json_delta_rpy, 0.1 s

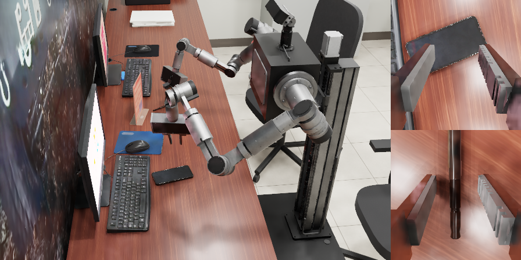R 420 -535 19, 26 16 -95, 52 -85 0, 30. L 420 86 211, -7 -42 -90, -98 17 0, 32. Camera 502 1558 1272, -9 -82 -56, -99 11 0

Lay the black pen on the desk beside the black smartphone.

{"right": {"position": {"x": 0.1, "y": -0.2, "z": -1.0}, "grip": 0.31}, "left": {"grip": 0.33}}
